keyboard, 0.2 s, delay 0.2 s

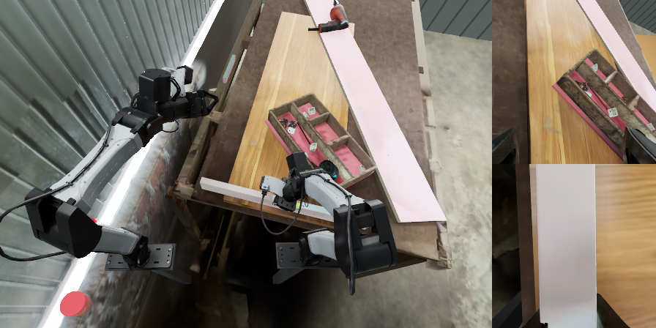R 126 861 331, -36 93 9, 25 1 97, 23. L -105 572 527, 59 45 67, 78 -52 -35, 67. Camera 922, 2 87 48, 100 -2 0

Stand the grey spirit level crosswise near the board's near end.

R> z45
